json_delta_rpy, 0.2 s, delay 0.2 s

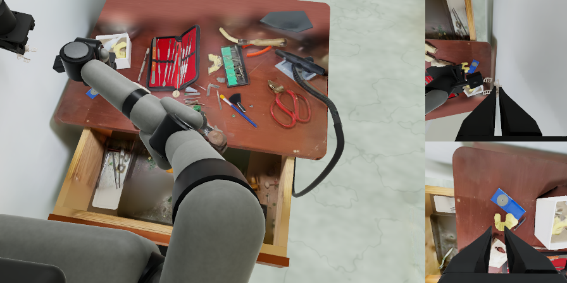R 470 200 47, 1 19 -98, 100 8 2, 23. L 429 316 236, 9 23 -97, -2 97 23, 5. Camera 30 -182 747, 40 8 -92, 12 -99 -4

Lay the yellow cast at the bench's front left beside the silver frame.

{"right": {"position": {"x": -0.2, "y": 0.8, "z": -3.8}, "grip": 0.26}, "left": {"grip": 0.00}}
